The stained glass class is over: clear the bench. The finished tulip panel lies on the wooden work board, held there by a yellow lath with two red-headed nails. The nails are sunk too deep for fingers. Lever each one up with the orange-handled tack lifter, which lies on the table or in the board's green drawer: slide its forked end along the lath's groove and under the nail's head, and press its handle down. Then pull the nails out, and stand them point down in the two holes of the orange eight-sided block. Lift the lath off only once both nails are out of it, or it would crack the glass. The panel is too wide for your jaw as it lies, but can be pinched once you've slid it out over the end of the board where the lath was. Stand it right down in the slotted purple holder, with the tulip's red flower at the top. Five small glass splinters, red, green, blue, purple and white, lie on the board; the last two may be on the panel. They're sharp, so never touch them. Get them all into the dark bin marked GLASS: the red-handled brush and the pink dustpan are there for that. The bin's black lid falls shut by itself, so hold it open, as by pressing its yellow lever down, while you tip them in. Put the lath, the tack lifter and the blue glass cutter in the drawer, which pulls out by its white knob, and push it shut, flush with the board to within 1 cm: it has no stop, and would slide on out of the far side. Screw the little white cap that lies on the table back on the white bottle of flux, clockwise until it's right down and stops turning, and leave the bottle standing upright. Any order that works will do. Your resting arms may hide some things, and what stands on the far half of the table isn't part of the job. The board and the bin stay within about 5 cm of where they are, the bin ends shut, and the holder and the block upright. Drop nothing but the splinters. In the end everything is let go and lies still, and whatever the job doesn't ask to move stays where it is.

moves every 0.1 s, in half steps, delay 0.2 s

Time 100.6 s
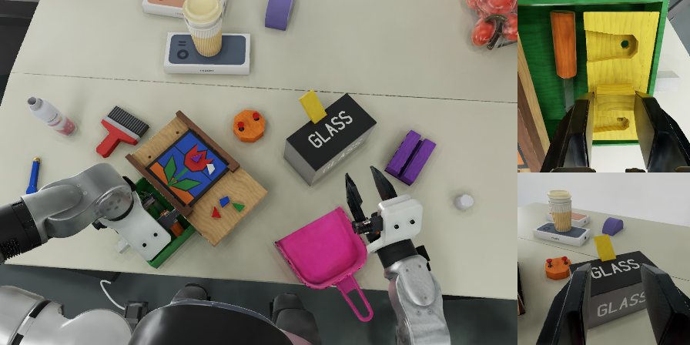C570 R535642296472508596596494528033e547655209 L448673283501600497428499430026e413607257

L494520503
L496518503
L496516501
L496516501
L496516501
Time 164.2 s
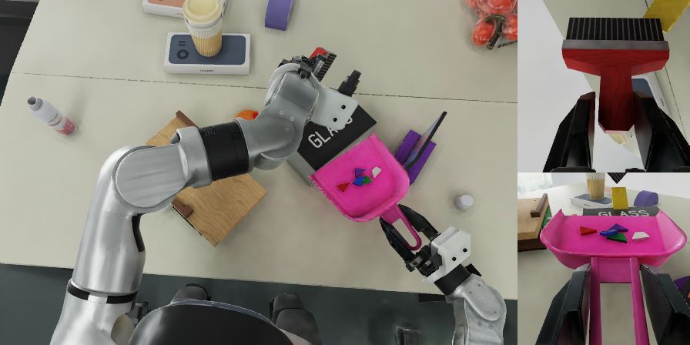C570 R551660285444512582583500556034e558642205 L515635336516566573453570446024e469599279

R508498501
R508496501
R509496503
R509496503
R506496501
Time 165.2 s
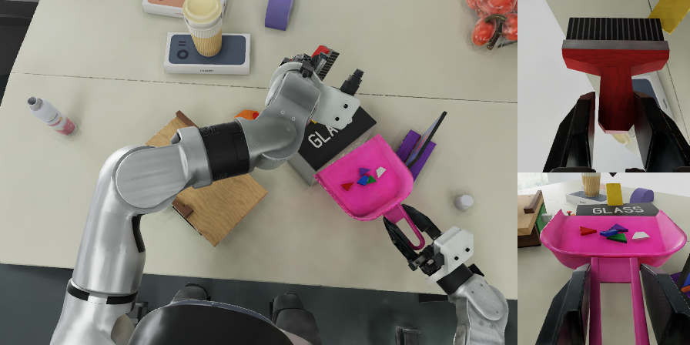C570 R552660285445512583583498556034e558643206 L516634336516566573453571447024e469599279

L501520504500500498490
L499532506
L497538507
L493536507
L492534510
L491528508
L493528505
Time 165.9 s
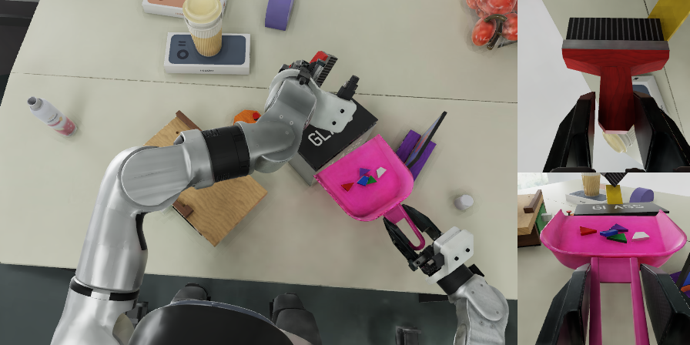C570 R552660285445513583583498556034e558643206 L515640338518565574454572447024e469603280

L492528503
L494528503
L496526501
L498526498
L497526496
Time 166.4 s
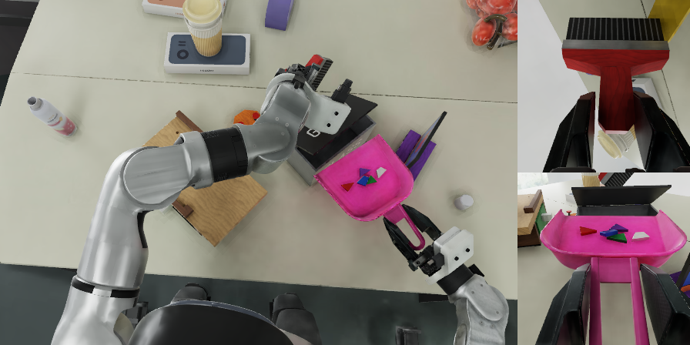C570 R552660285445513583583498556034e558643206 L515644339518565574455572447024e468605281

L499526496
L499522494
L499518494
L499514494
L499514494
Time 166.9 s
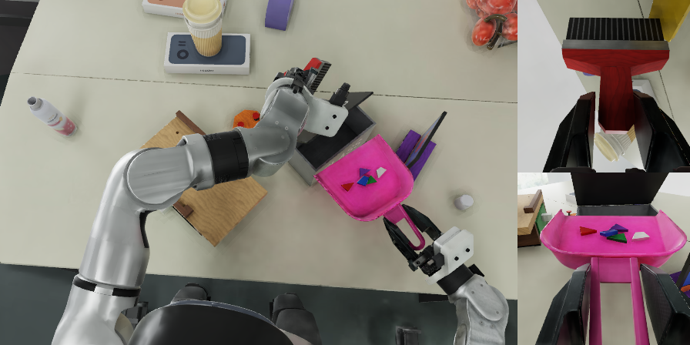C570 R552660285445513583583498556034e558643206 L514646339517565574455572448024e468607281

L499514494
L499514494
L499512496
L499510496
L499508496
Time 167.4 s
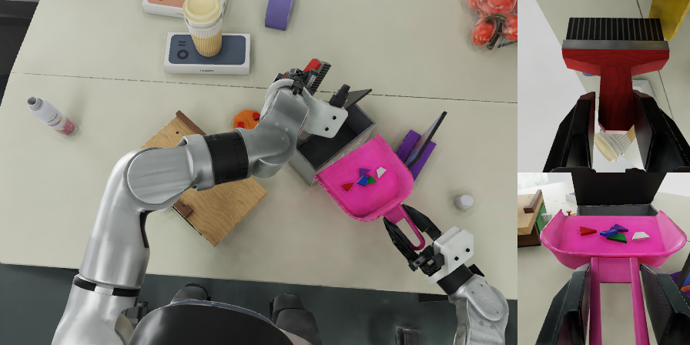C570 R552660285445513583583498556034e558643206 L514647339517565574455572448024e468607281

L500504498
hold
hold
hold
hold
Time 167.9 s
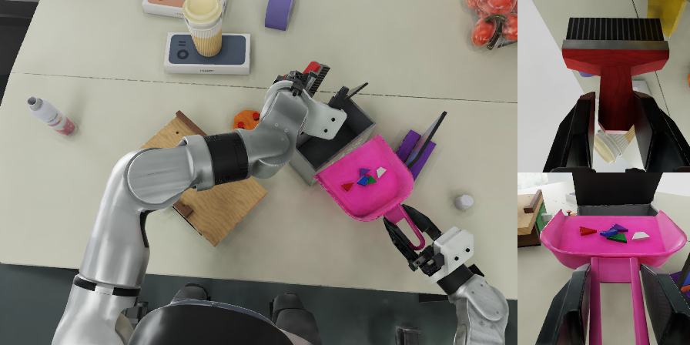C570 R552660285445513583583498556034e558642206 L514648339517566574454571447024e468607281

hold
R497494509495500497490
R495486519491500496490
R488474535484500493490
R486464545482500491490
R482462548477500486490
R484466548473502485490
R485470541469502483490
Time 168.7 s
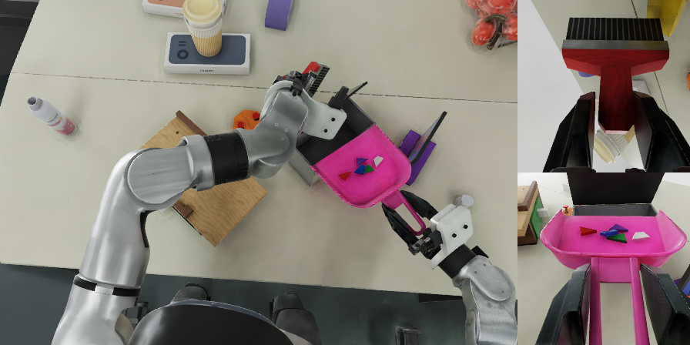C570 R550654292446527580582497557034e563635211 L514648339517566573454571447024e468607281

R486478535465504484490
R488486526463504484490
R490490522465504486490
R493494518467504486490
R497498515469504485490
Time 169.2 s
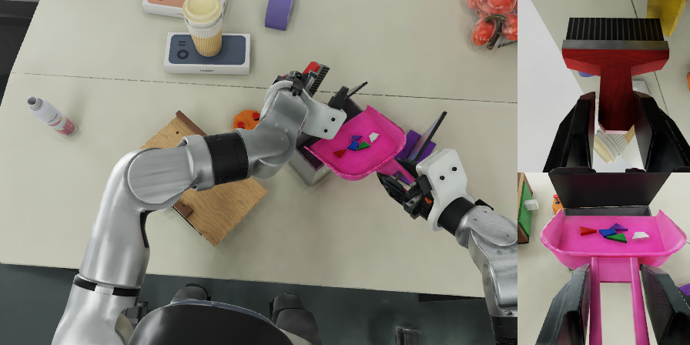C570 R547646301452551571581496558034e568623222 L514648339517566573454571447024e468607281

R502502512469506485490
R502502512469506485490
R504506509473506487490
R505506505478506490490
R508510501484506493490
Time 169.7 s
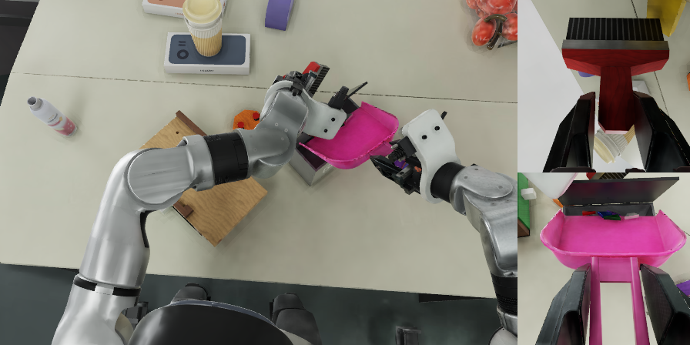C570 R544642305458568561581498559034e568618234 L514648339517566573454571447024e468607281

R509504503493504497490
R507502503
R503496506
R503496506
R503496506
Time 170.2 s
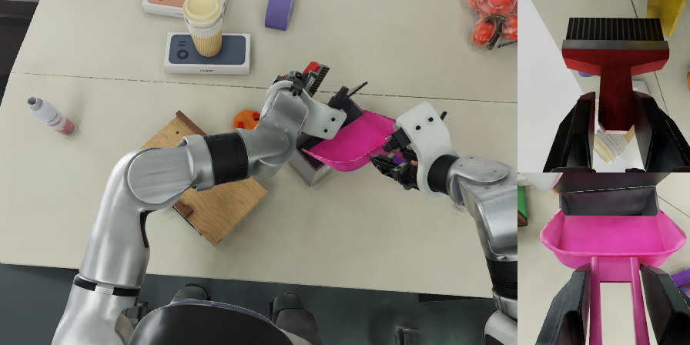C570 R544643305461573556582500557034e567616238 L514648339517566573454571447024e468607281

R503496504
R501496504
R498496502
hold
hold
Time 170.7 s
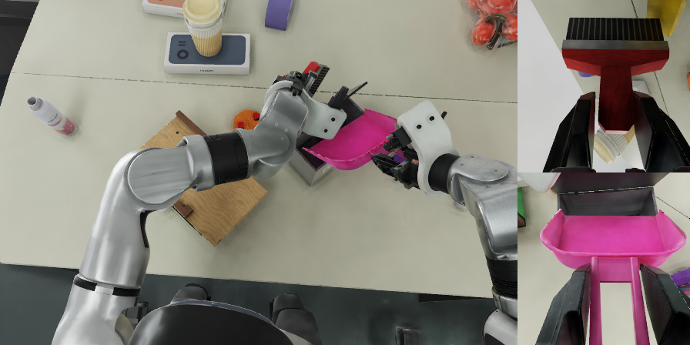C570 R545643305462573557582499557034e567617237 L514648339517566573454571447024e468607281

hold
R504498489503500504490
R508496478507500505490
R507496470512498508490
R501488471518496509490
R501486471520496511490
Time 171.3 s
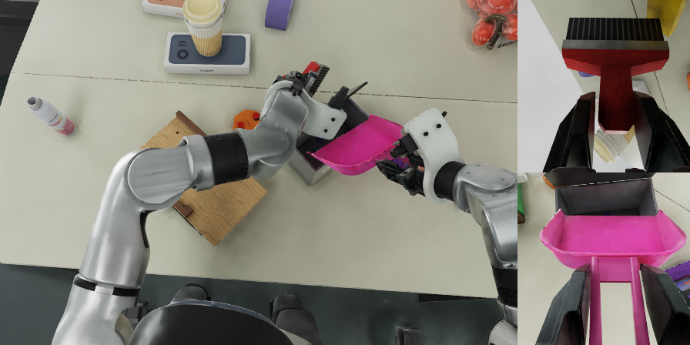C570 R547645301461572558583501555034e568616232 L514648339517566573454571447024e468607281

R499482472520496511490
R498484468522496510490 L498490502
R498482466526496512490 L498480502
R502484457533496512490 L500466500
R507486450539498511490 L502458498
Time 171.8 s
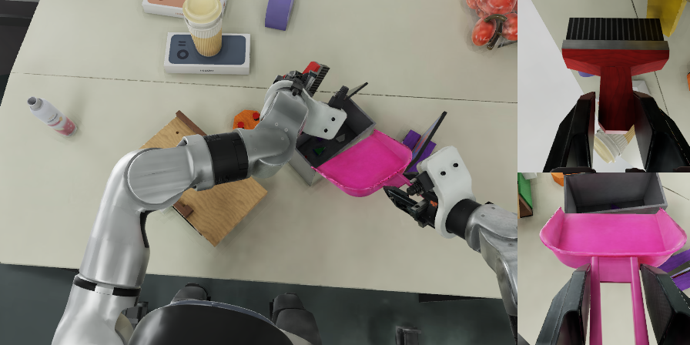C570 R549648293456564563584504555034e568616218 L514647339517566573454571447024e468607281

R497510438536500506490 L505458493
R478532433531500505490 L506458489
R457552431527500503490 L493448497497494494490
R445564431523500504490 L479438506496492489490
R437572430519500507490 L441440525491482473490
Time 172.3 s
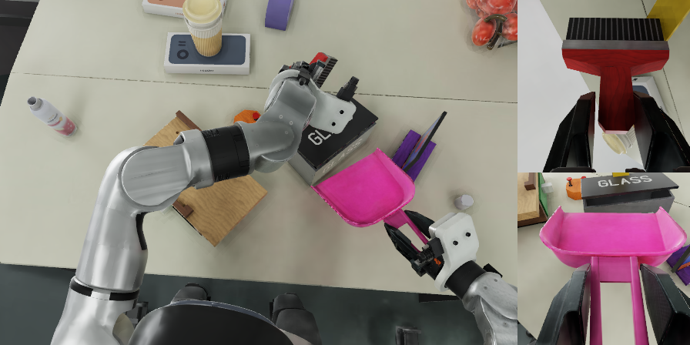C570 R549654278453541578586501551034e558632198 L516638337518566573454571447024e466601280

R435572430519498507490 L413444538487474460490
R439570434516498507490 L396466533483468450490
R444570435514498508490 L396484523482468446490
R455564451509498506490 L393502513482468444490
R465560466505496505490 L394510507484470444490
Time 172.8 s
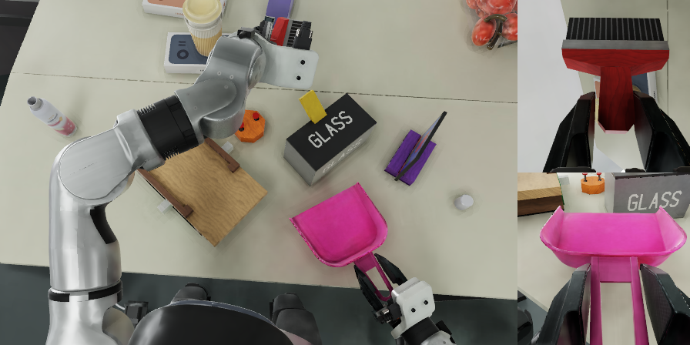C570 R539670264455526586588497547034e541642187 L495628345521568570488573433024e452599280

R476546480 L396524496483470442490e399548480
R483536485 L401530489485472442490e403552469
R485520486 L399536484487470441490
R486510488 L403536481490472443490
R486502490 L410552475490476443490
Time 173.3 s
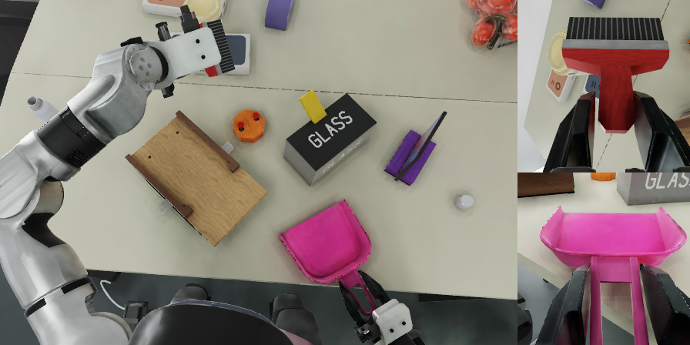C570 R536679261454523586588496548034e535647188 L468637346528569567533559426024e431607276

R486502490 L414556475492476445490
R486500492 L418560472494476446490
R486500492 L418560474495476448490
R489500494 L416566472497476452490
R493498497 L416570472498476456490
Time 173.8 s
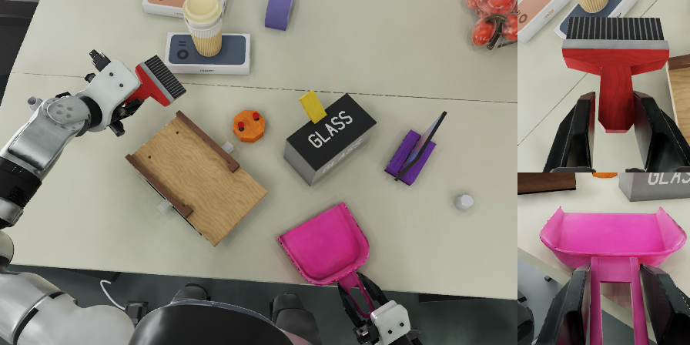C570 R535680261454523586588497548034e535647188 L443656338537566565567530432024e416616263

R496498499 L420570472499476462490
L422568473498478466490
L442560482500484476490
L456550492502488487490e514558498
L471534497503494495490
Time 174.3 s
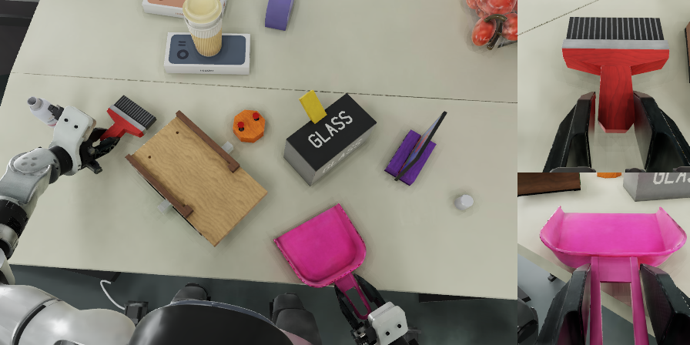C570 R534680260453523585587498549034e534647187 L427677330544559568582503443024e413626258

L478522500
L482504503
L486500499
L491502496
L493502495
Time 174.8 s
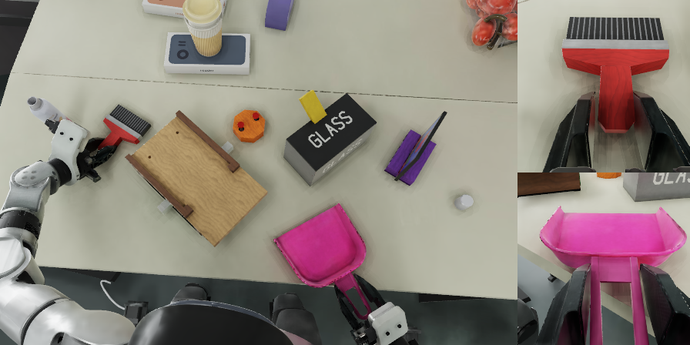C570 R534680260453523585587499549034e534647187 L423684330545556570584500446024e416635259

L491502496
L493502495
L493502497
L495500497
L495500497
hold
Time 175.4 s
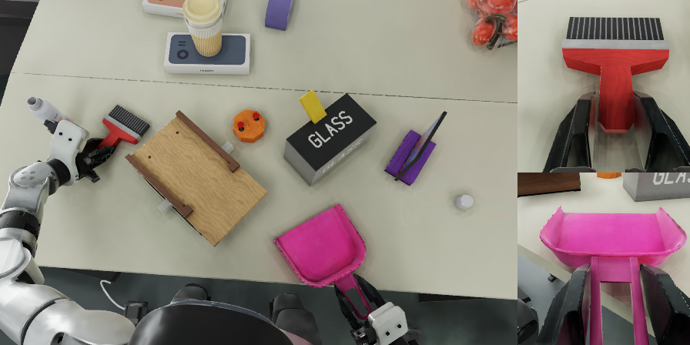C570 R534680260453523585587499549034e534647187 L423684330545556570584501446024e416635259

hold
hold
R500500500500500500519 L500500500500500500522
R500500500500500500519 L500500500500498500522
R500500500500500500515 L500500500500500502518
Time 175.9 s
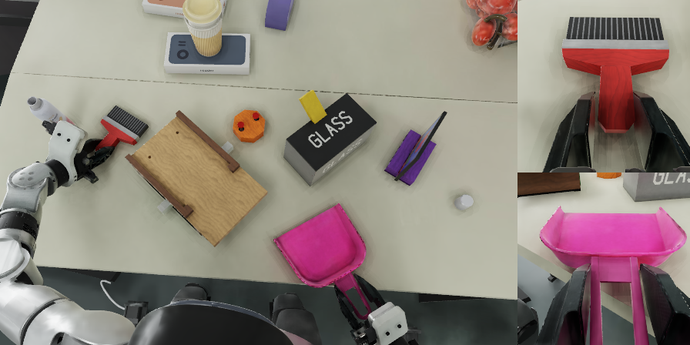C570 R534680260453523585587499549035e534647187 L422684330544556570584500447025e416635259

hold
hold
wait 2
R503490495 L499490496
R506482489 L494482489
R521462490497498494500 L485462474502496498500
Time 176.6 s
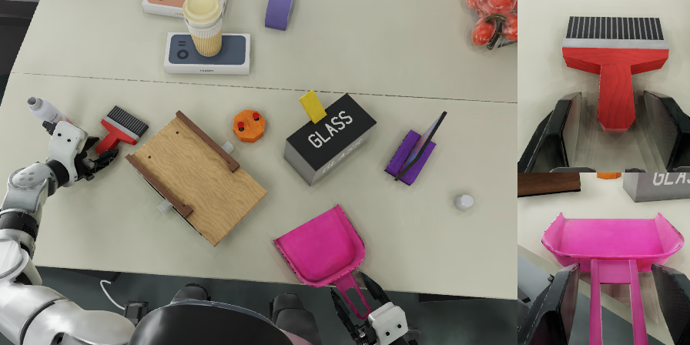C570 R534679260453523585587498549051e535646187 L422684329544557570585501447045e415634258

R535450494496496487500 L478444465504494497500
R555460523489488474500 L480452479515478493506
R570476550483484462500 L490466500527464491506
R581492567477480453500 L486476513537452489508
R585502568477482451500 L477472518539448493506
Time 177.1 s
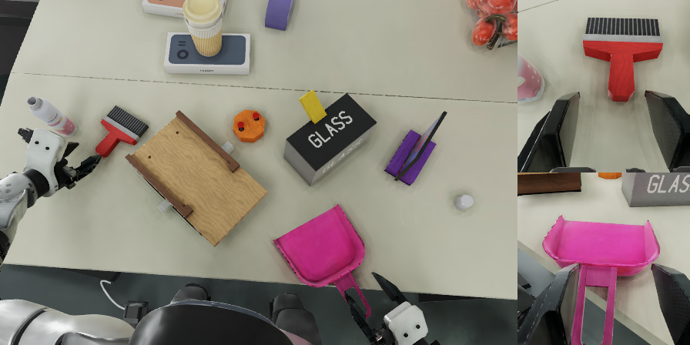C570 R540672260450532580583492555051e542640186 L416677323537555575589504454049e410626251

R587506564475482450494 L475472519542446495509
R590510557474482446494 L474478515540446495506
R585512552472482446494 L474480511538448495506
R584512550472482446500 L471480509536448498500
R581510544472482448500 L469482506536448498500
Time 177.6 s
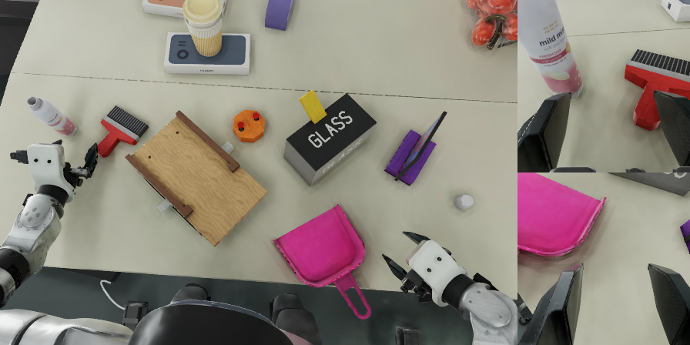C570 R557671277456566561562473574044e561634205 L410673326500527596600506499062e410632247

R578510539472482448500 L470482505536448498500
R575512531473484450500 L470484503533452500500
R574510529474482448500 L474486501529460501500e534552508
R576508525474482446495 L480488500519472503500e525536504
R576504525474480444495 L484490499513480504500
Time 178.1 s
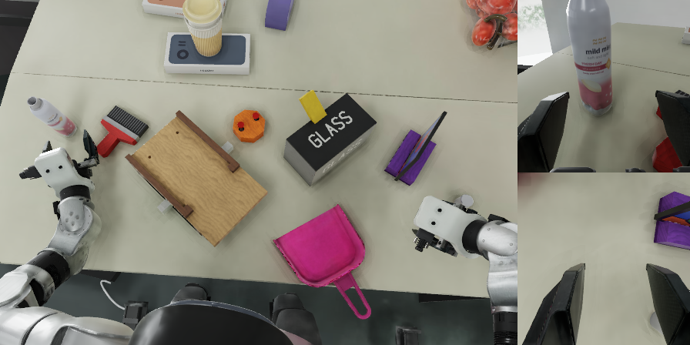C570 R569673287475588541536470588043e567629223 L405671327464504593593498536064e416643249

R573504523474480444500 L490490500507490503500
R573502521474480444500
R570498516473480442500
R566494515473480442500
R561492511476480443500
